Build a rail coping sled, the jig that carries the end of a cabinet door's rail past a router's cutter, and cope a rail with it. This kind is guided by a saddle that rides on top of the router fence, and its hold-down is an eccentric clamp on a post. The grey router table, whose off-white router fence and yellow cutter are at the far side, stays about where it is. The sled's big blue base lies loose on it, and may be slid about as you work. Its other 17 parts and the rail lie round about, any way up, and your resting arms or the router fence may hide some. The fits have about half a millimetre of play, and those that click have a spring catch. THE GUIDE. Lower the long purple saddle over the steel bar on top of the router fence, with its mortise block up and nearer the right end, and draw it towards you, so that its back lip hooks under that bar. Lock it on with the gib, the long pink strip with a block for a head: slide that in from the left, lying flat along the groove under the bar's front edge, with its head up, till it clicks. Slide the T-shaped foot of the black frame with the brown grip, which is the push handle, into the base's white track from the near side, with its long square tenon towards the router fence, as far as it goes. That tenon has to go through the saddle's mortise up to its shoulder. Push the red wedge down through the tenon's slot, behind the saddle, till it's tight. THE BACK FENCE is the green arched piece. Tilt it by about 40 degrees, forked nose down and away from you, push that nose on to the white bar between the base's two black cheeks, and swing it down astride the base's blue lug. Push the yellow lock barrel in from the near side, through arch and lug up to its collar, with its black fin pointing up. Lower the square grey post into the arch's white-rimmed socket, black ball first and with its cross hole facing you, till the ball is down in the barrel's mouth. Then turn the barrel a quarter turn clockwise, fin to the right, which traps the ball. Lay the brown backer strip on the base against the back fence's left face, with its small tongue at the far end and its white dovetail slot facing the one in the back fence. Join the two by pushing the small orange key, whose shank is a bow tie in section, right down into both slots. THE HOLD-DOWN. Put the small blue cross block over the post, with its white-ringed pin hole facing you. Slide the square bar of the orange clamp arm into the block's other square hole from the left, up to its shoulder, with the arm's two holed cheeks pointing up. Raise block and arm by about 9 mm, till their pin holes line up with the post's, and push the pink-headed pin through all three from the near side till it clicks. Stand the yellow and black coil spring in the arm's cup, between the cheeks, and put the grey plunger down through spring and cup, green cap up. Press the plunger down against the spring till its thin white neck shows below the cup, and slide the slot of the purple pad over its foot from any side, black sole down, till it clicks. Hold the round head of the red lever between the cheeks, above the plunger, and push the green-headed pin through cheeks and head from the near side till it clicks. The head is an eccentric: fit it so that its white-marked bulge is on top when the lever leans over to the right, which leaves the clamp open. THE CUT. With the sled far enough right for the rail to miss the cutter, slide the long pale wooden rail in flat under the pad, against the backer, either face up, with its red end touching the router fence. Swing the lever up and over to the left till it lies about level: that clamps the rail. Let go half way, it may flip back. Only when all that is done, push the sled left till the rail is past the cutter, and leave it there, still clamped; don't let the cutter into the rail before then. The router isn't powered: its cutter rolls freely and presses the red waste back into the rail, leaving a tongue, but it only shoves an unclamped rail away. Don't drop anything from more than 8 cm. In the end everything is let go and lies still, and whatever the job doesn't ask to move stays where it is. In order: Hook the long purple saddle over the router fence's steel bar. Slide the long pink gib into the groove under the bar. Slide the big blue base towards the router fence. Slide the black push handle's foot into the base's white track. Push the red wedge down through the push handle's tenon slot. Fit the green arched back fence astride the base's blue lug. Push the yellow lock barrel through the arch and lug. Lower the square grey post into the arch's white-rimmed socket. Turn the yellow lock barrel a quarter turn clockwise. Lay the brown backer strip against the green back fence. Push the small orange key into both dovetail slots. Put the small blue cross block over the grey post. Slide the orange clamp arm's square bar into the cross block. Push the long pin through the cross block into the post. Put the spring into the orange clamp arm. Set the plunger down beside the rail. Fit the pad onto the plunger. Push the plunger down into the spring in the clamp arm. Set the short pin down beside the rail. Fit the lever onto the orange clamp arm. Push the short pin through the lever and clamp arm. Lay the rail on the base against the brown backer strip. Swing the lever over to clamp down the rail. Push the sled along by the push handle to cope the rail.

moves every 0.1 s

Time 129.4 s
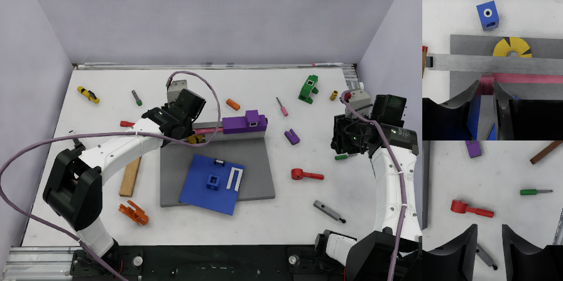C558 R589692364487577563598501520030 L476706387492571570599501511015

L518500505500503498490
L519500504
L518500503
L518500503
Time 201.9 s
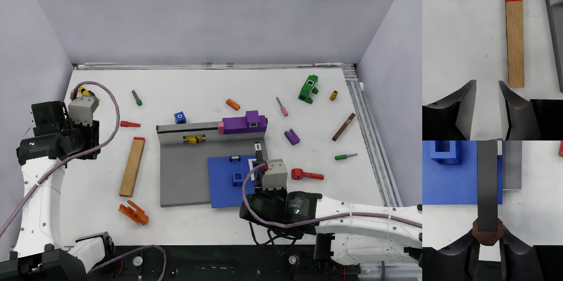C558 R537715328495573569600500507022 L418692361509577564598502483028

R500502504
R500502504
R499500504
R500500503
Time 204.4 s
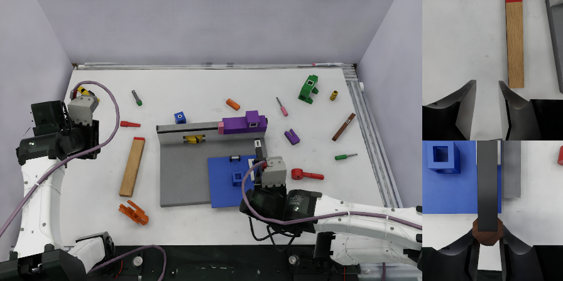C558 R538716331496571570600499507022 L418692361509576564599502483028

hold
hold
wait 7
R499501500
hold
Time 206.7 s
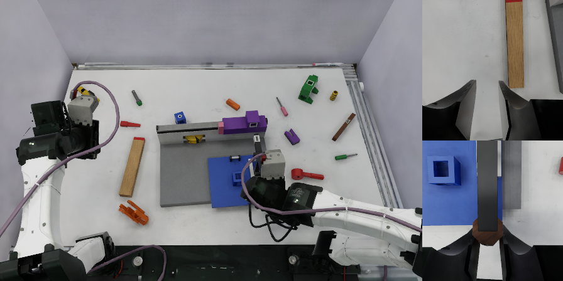C558 R537716337495572569600500507022 L418692361509576564599502483028

R498499506
R498499503
R498499502
R498499501
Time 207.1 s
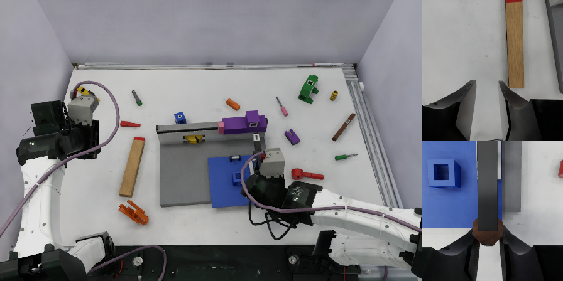C558 R537716337495572569600500507022 L418692361509576564599502483028

R498499501
R498499501
R498499501
R498499501
R498499501
R498499501
R499499501
hold
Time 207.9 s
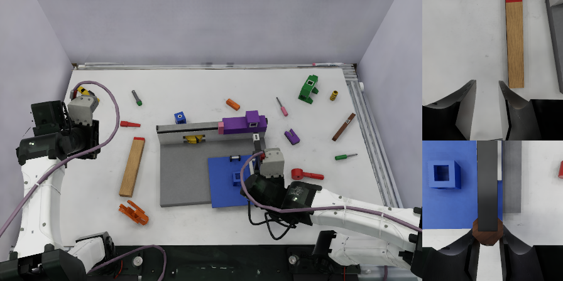C558 R537717338495572570600500507022 L418692361509576564599502483028

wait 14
R500500500501500500490
R500500500502500501490
hold
R500500503
R500500507
R500500507
R499500509
R499500510
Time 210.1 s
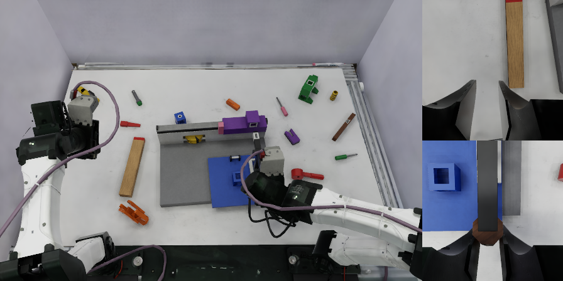C558 R537716339495572569600500507022 L418692361509576564599502483028

R498500509
R498500509
R498500510
R499500509
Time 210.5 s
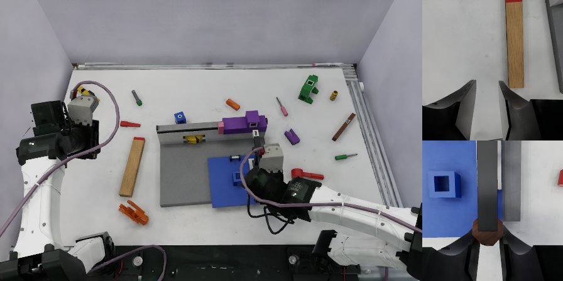C558 R537717342495571570600500507022 L418692361509576564599502483028

R498500509
R499500509
R498500508
R498500505
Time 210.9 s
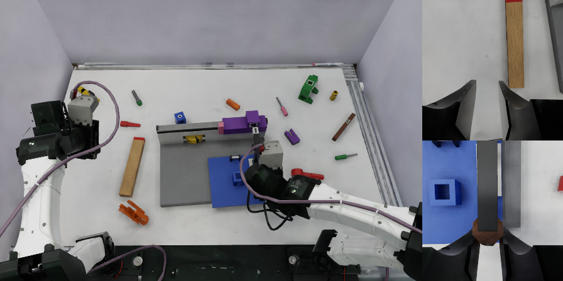C558 R537717344495571570600500507022 L418692361509576564599502483028

R499499502
R499499501
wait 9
R498500502
R497499503
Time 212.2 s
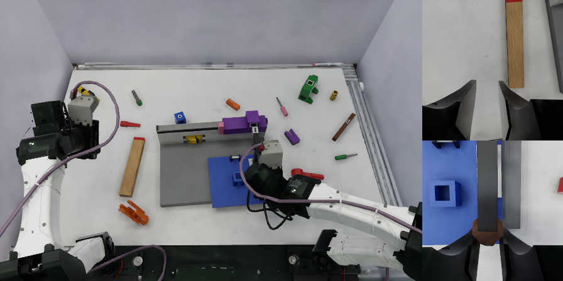C558 R537717344495571570600500507022 L418692361509576564599502483028

R497499503
R496499503499499500490
R496499502
R496499502
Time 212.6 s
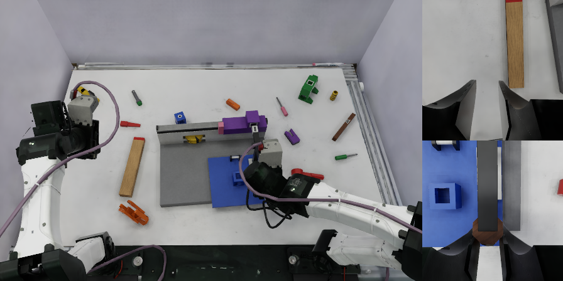C558 R537717345495571570600499507022 L418692361509576564599502483028

R497499501
R497499500
R497499500
R497499500
R497499500
R497499499
R497499499
R497499499
R497499499
R497499499
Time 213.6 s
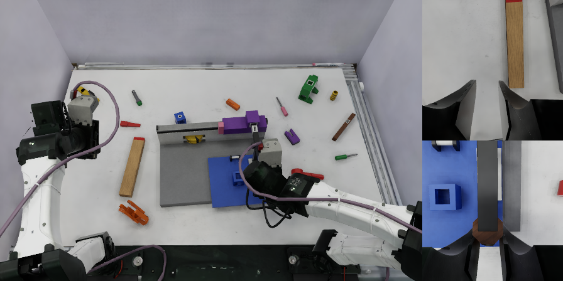C558 R537717345495571570600499507022 L418692361509576564599502483028

R497499499
R497499499
R498500499
hold
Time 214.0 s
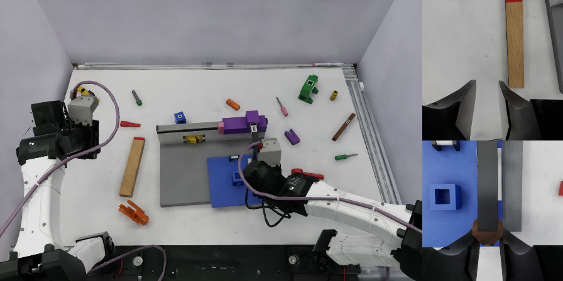C558 R536717345495571570600499508022 L418692361509576564599502483028

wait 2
R499500500501501501490
R499501501502501501490
R499501504503501501490
R499501508503502502490
R499502510504502502490
R498502512504502502490
R499501513503501502490
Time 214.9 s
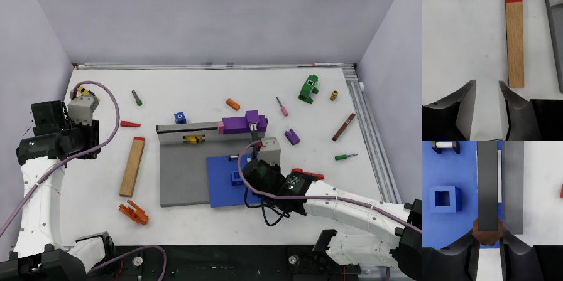C558 R536717347495571571600500507022 L418692361509576564599502483028

R499501513503501501490
R500501513503501501490
R499501514503501500490
R500500500500500500490
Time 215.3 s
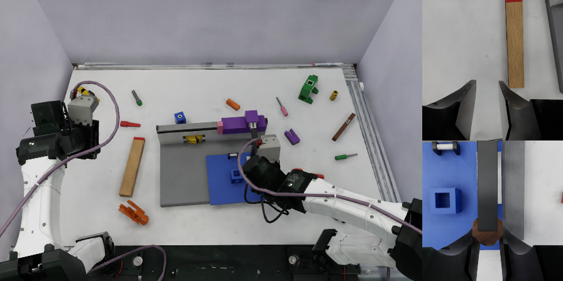C558 R535717349494570571600501507022 L418692361509576564599502483028

R500500500
hold
R502500499
R502501500502501500490
R502501500503502501490
R503502503504502501490
R503502506505502501490
R503502508505503501490
R502502511505503501490
R501502513505502501490
R501502514505502502490
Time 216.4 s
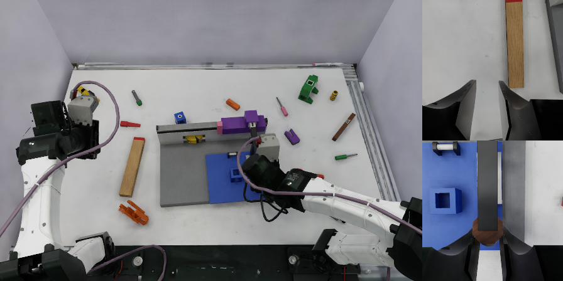C558 R535717350494570571600501508022 L418692361509576564599502483028

R501502515505502502490
R502502515505502501490
R502502515505502501490
R501502517505503501490
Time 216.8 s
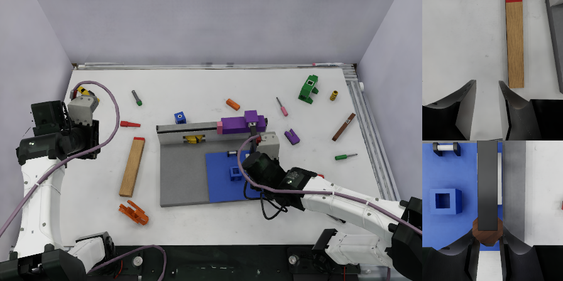C558 R535717351493570571600501508022 L418692361509576564599502483028

R500500500500500500490
R500500500
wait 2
R501501501502501501490
R501502501504502501490
R501503504505503502490
R502504507506504502490
R503504509507504502490
R503504512507504502490
R502504514507504502490
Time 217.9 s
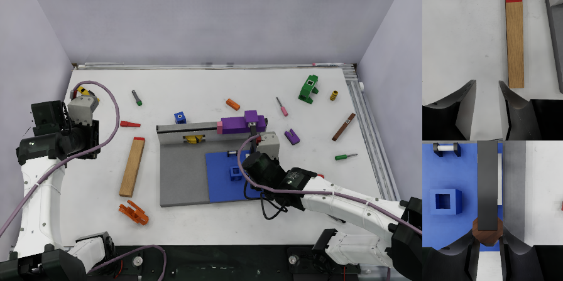C558 R535717351493570572600501508022 L418692361509576564599502483028

R501504515507504502490
R501504517507504503490
R501504520507504503490
R500504521507504503490
R500500500500500500490
hold
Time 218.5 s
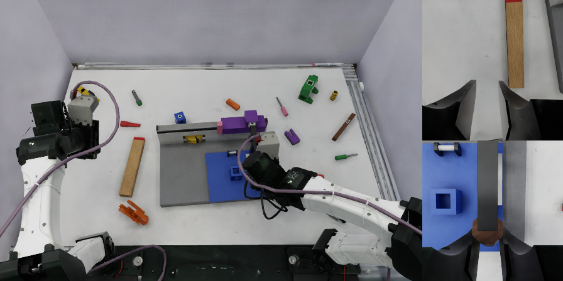C558 R535717351493570571600501509022 L418692361509576564599502483028

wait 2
R500499501
R498497501501500501490
R498497501501500501516
R499497501501500501516
R499497502501500501515
hold
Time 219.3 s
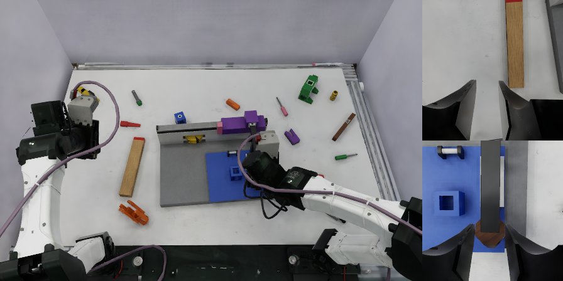C558 R534716352492569572600503509036 L418692361509576564599502483028

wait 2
R502501499
R502501499
hold
R503498490
R504496480
R505493470
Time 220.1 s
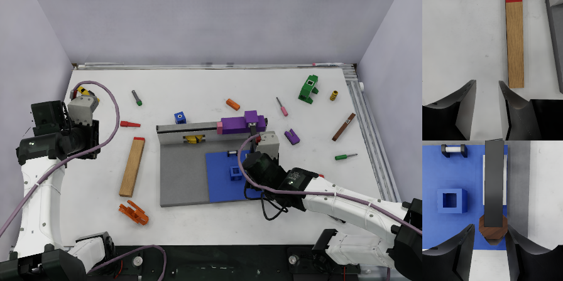C558 R533715350490569572599504510036 L418692361509576564599502483028

R509492463
R512497473499503497500
R514501482501503492500
R515503491504502488500
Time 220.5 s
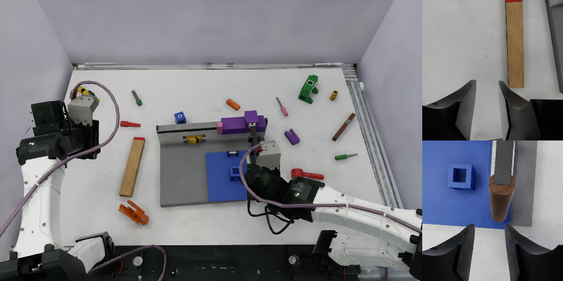C558 R533712342488568572599504513036 L418692361509576564599502483028

R513502493508498483500
R511501494511495480500
R512501497514494477463
R514501498515493475463
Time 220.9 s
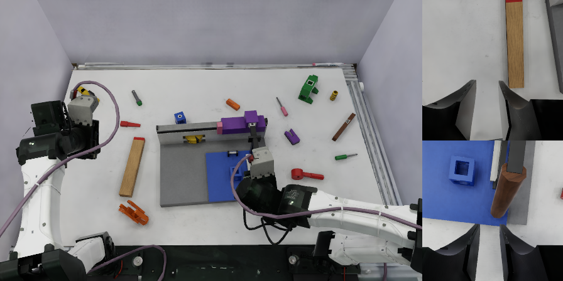C558 R531712339490563577598491520012 L418692361509576564599502483028

R515501499517493474476
R516502499517493474500
R517503500518494474500
R519504500518494474500
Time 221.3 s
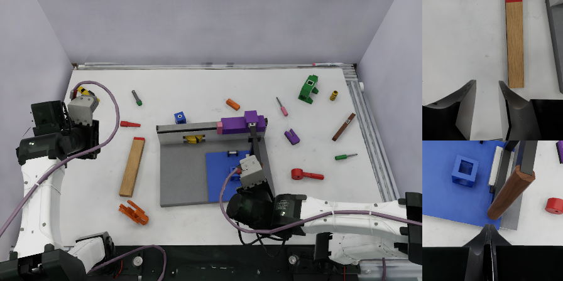C558 R530711337492554584592472527000 L418692361509576564599502483028

R519505500518495475500
R518504501517495477500
R517502501517495479500
R516502502516496480500
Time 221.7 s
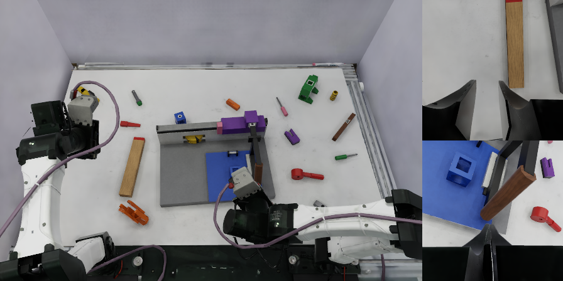C558 R531712336492544589584455530000 L418692361509576564599502483028

R515501501516496481500
R515501501515497482500
R516502501514497483500
R515501501514498485500
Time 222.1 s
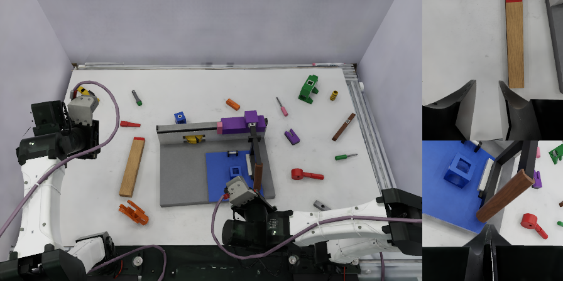C558 R531712336491536593578444529000 L418692361509576564599502483028

R515501502512499486500
R514501502511499487500
R515502502510499488500
R515503502509499489500
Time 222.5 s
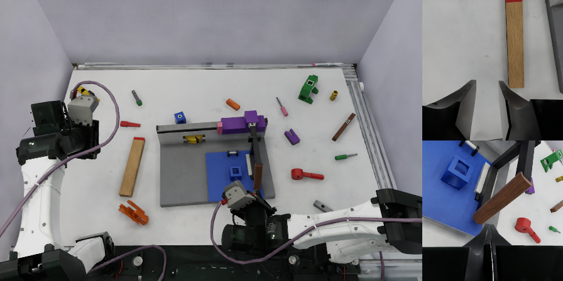C558 R531712336491531595574439527000 L418692361509576564599502483028

R515505504508500490500
R514505506507501491500
R514506507506501492500
R513507507505501492500
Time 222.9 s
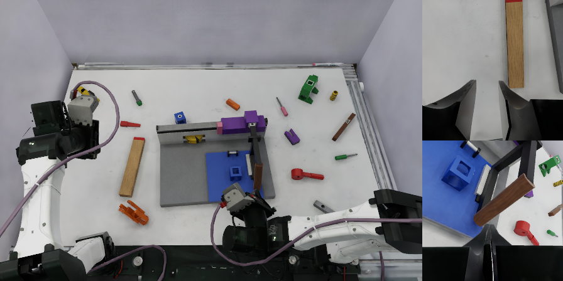C558 R531713336489529595572436528000 L418692361509576564599502483028

R514508508505502493500
R514508508505502493500
R514508507504502493500
R514508506504502493500
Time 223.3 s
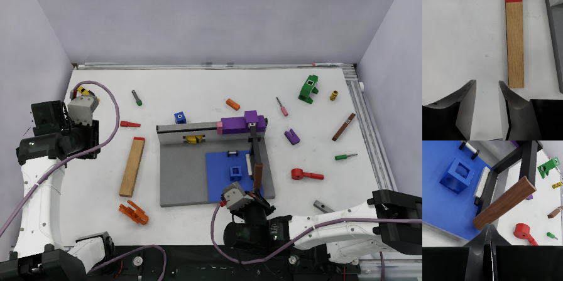C558 R531713338489528596572436527000 L418692361509576564599502483028

R514508505503502493500
R514509504503502493500
R515509503502502493500
R515508502502502493500
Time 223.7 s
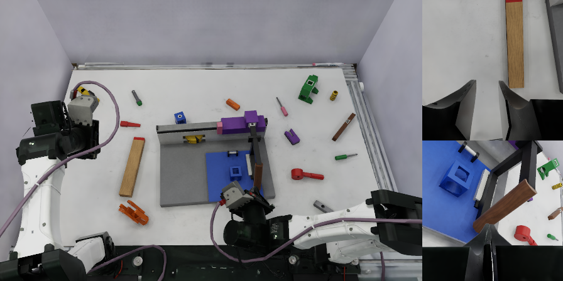C558 R530713339489527596572436526000 L418692361509576564599502483028

R515508502502502493500
R515508501502502492500
R516509501502502492500
R516509501502502492500
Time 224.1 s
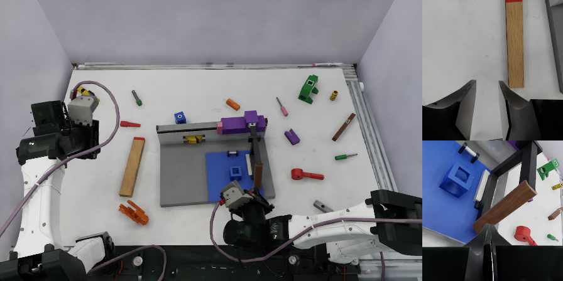C558 R530713339489526596572436526000 L418692361509576564599502483028

R516508501502502492500
R516508501502502493500
R517508501502502493500
R517509501501502493500
R517508501501502492500
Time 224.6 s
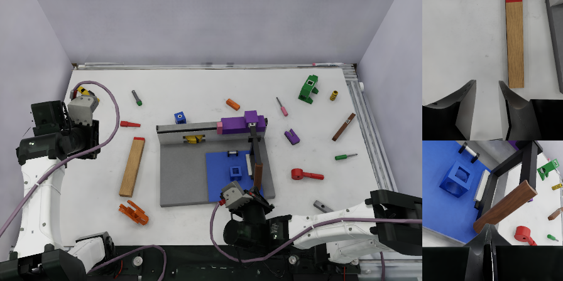C558 R530714339489526596572436526000 L418692361509576564599502483028

R516508501502502493500
R516508501502502493500
R516508500501502493500
R516508500501502493500
R516508500501502492500
R516508500501502492500
R516508500501502492500
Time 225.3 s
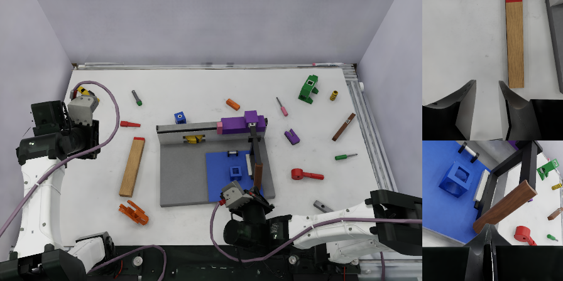C558 R530714339489526596572436526000 L418692361509576564599502483028

R516508501502502493500
R516508501502502493500
R516508501502502493500
R516508500501502493500
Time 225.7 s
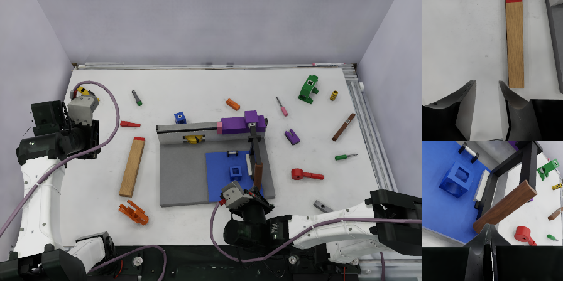C558 R530714339489526596572436526000 L418692361509576564599502483028

R516508500501502493500
R516508500501502492500
R516508500501502492500
R516507500501502492500
R516507500501502493500
R515507499501502493500
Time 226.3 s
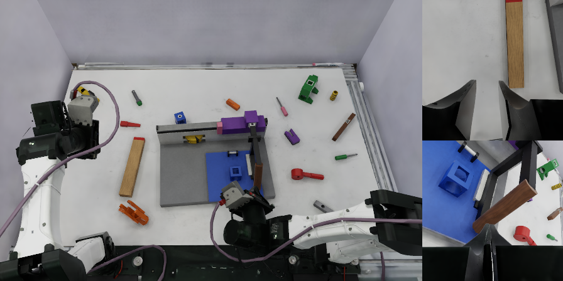C558 R530714339489526596572435526000 L418692361509576564599502483028

R515507499501502493500
R515506499501502493500
R514506500501502494500
R513506500501501494500
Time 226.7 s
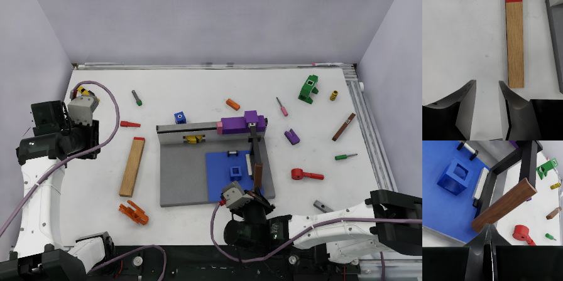C558 R531714339490527596571435526000 L418692361509576564599502483028

R513505500501501495500
R512505500501501495500
R512505500501502495500
R513505500501502495500
R513505500501501495500
R513505500501501495500
R513505500501501495500
R513505500501502495500
R512505500501502495500
R512505500501501495500
R512505500501501495500
R512505500502501495500
R512505500501501495500
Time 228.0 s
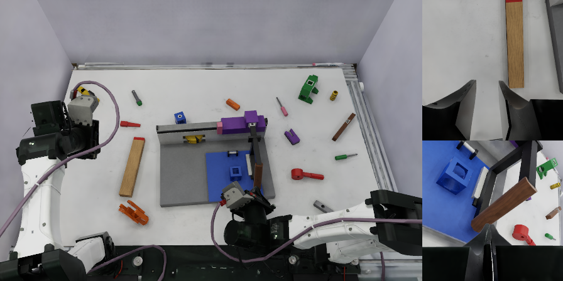C558 R531714339490527596571434526000 L418692361509576564599502483028

R511505500501502495500
R510504500501502496500
R510504500502501496500
R510503500502501496500
R510504500502501496500
